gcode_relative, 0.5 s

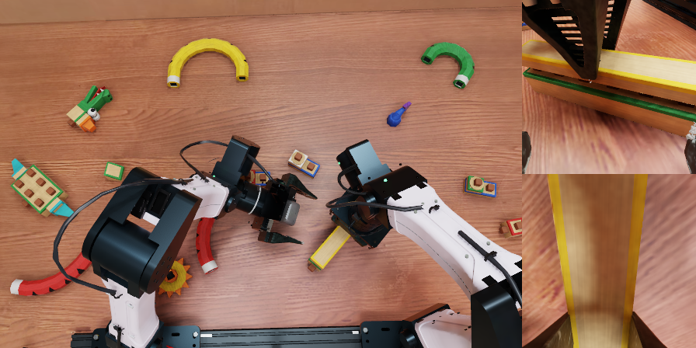R 211 -140 59, 1 13 -99, -68 -72 -10, 31. L 230 -54 55, -28 -89 -36, -93 35 -13, 91. Camera 19 24 908, 34 1 -94, -2 -100 -1

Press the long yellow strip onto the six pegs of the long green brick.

T1 G91 G1 X-0.1 Y0.5 Z-5.6 A-0.6 B1.3 C0.2 S0.0
T2 G91 G1 X0.0 Y0.0 Z0.0 A0.0 B0.0 C0.0 S91.8
